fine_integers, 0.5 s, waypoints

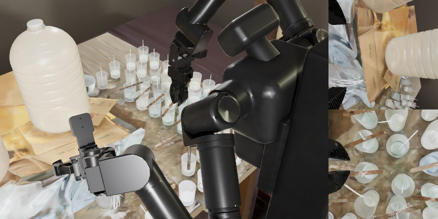R 401 -87 152, 0 7 -100, -100 -3 0, 17. L 263 447 316, 76 -30 -57, -36 -93 0, 105. Camera -464 849 1114, 56 -55 -62, -71 -71 0
40105,-8748,15166,-22156,21552,849,1709,26302,44715,31650,25989,-4917,13557,10520

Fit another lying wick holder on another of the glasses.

40169,-1072,14980,-22205,21528,275,1788,26302,44715,31650,25989,-4917,13557,10520
